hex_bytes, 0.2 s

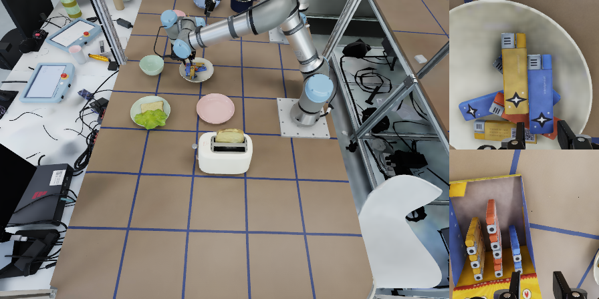R -60 819 1366, -26 94 -23, 27 -16 -95, 34. L -161 942 1095, 18 96 21, -98 18 4, 35. Camera 999, 5 87 49, 100 -5 0

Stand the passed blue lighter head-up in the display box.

7E583680F7CE7ED8419B1800803829800800800974
